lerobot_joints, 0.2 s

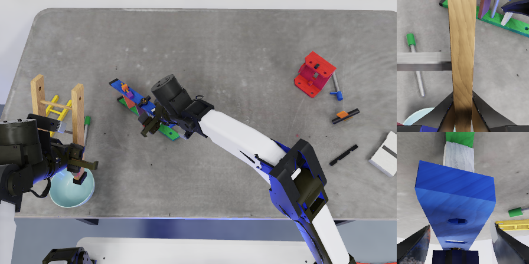R joints 48 132 109 -21 -5 174, 415 158 99, 41 56 -72, -81 58 -1, 52. L joints 5 55 57 -57 11 16, 252 292 204, 55 -14 -82, -24 -97 0, 12. Camera 13 15 839, 41 1 -91, 2 -100 0
{"right_j1.pos": 47.5, "right_j2.pos": 131.8, "right_j3.pos": 108.8, "right_j4.pos": -21.3, "right_j5.pos": -4.6, "right_j6.pos": 174.0, "right_grip.pos": 59, "left_j1.pos": 4.6, "left_j2.pos": 55.2, "left_j3.pos": 57.2, "left_j4.pos": -56.6, "left_j5.pos": 11.2, "left_j6.pos": 15.7, "left_grip.pos": 13}

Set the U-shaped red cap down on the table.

{"right_j1.pos": 47.4, "right_j2.pos": 124.0, "right_j3.pos": 102.9, "right_j4.pos": -22.3, "right_j5.pos": -5.7, "right_j6.pos": 173.5, "right_grip.pos": 59, "left_j1.pos": 4.6, "left_j2.pos": 55.2, "left_j3.pos": 57.2, "left_j4.pos": -56.6, "left_j5.pos": 11.2, "left_j6.pos": 15.7, "left_grip.pos": 0}
